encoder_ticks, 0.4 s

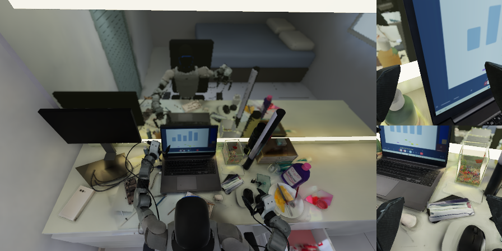R joints 30 -41 -90 -39 62 64 59, 162 -286 202, 89 35 -29, 36 -93 -2, 82. L joints -60 41 -12 29 -36 32 -22, 491 157 142, 88 -42 -23, -42 -91 2, 82. Camera -88 33 995, 65 -3 -76, -3 -100 2
2394,1586,1026,1604,2758,2778,2718,82,1370,2514,1906,2376,1635,2412,1797,82

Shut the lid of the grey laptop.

2394,1586,1026,1604,2758,2778,2718,82,1355,2515,1907,2373,1636,2406,1790,82
